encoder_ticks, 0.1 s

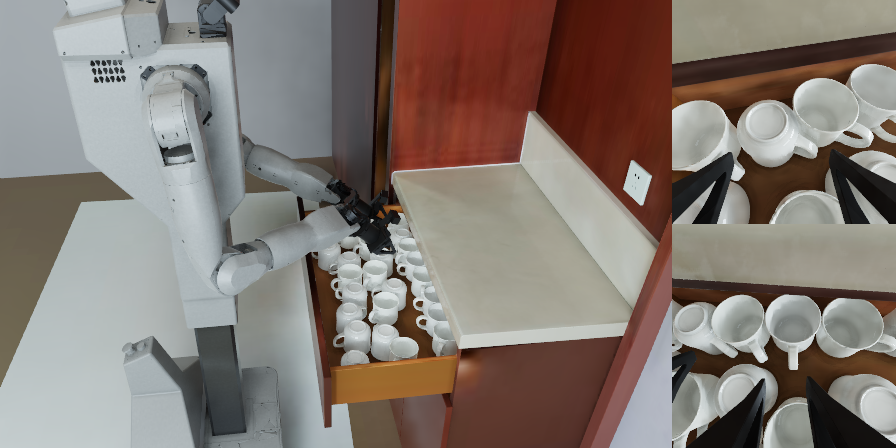R joints -7 -9 37 86 -38 -34 -33, 574 34 142, 69 16 -71, 14 -99 -8, 34. L joints 3 29 -30 -85 34 19 -12, 596 190 113, 79 -18 -59, -22 -98 0, 80. Torso joints -42. Base. Camera 196 -1549 1342, 10 82 -56, 99 -13 0
1974,1951,2471,3024,1619,1664,1670,34,2079,2374,1702,1083,2437,2270,1911,80,-42,0,0,2048

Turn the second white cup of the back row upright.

2028,1921,2430,3109,1555,1678,1736,40,2114,2359,1696,1137,2431,2257,1926,81,-42,0,0,2048
